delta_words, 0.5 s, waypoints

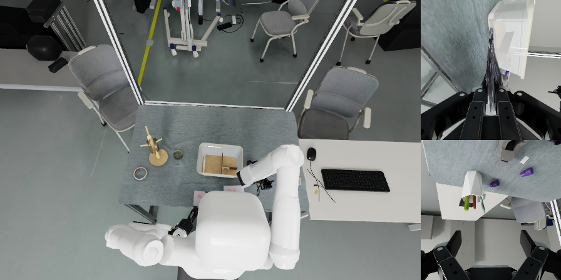R 329 1049 380, 75 57 32, -37 -4 93, 88. L -32 1212 242, 50 34 80, 18 -94 29, 11. Camera 1291, 2 88 48, 100 -2 0

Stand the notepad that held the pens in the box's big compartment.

R right 0 tipaway 0 open 1 L right 24 up 89 tipaway 29 cw 15 tipleft 1 close 11
